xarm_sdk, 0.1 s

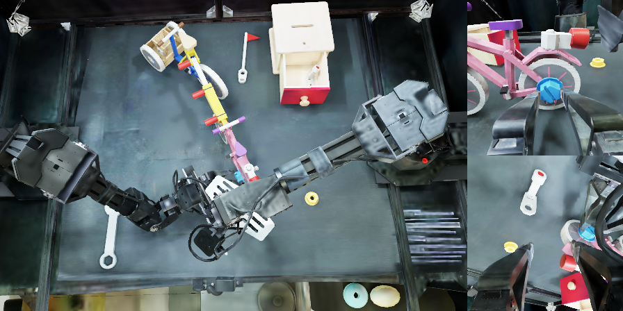R -147 -61 108, 18 -19 -96, 70 71 -1, 45. L -72 -30 43, 42 -91 -1, -91 -42 -7, 24. Camera -290 -27 914, 30 0 -95, -3 -100 -1
right.set_servo_cartesian([-146.8, -60.7, 107.9, -179.4, 15.3, 135.4])
right.set_gripper_position(650)
left.set_servo_cartesian([-72.1, -30.4, 43.1, -99.4, -85.9, -146.0])
left.set_gripper_position(338)

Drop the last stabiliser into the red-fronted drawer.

right.set_servo_cartesian([-166.8, -60.4, 92.1, -179.6, 16.7, 125.4])
right.set_gripper_position(651)
left.set_servo_cartesian([-71.9, -30.4, 43.0, -100.0, -85.9, -145.3])
left.set_gripper_position(0)
